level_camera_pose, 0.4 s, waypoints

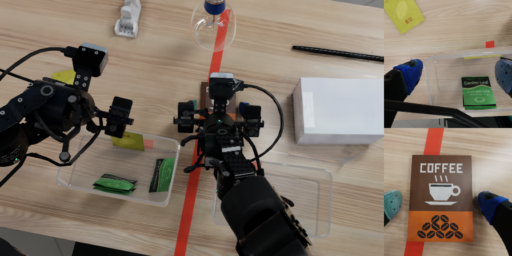R 52 900 339, 2 73 68, 100 1 -4, 84. L -163 767 282, 9 94 32, 96 0 -27, 78. Camera 911, 0 95 31, 100 0 0
R513725335502573568600501496084 L459692321509594532596500473078

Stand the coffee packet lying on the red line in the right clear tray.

R513725334502574568600501495066 L459692320509594532596500473078
